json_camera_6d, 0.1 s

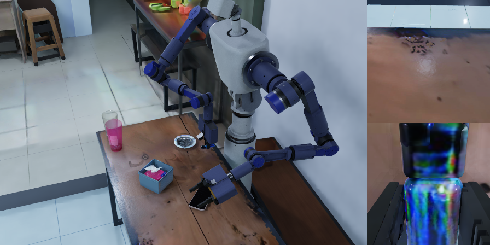R 122 115 2052, 1 82 57, -36 -53 77, 21. L 51 295 1577, -87 50 -4, -34 -53 78, 82. Camera 1305, 0 -83 -56
{"right": {"position": [0.122, 0.115, 2.052], "rotation": [-0.932, 0.213, -0.293, -0.362, -0.528, 0.768], "gripper": 0.021}, "left": {"position": [0.051, 0.295, 1.577], "rotation": [-0.361, -0.687, -0.630, -0.341, -0.531, 0.775], "gripper": 0.082}}

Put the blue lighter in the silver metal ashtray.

{"right": {"position": [0.095, 0.091, 2.054], "rotation": [-0.896, 0.256, -0.362, -0.443, -0.509, 0.738], "gripper": 0.000}, "left": {"position": [0.051, 0.295, 1.577], "rotation": [-0.361, -0.686, -0.631, -0.341, -0.533, 0.774], "gripper": 0.082}}
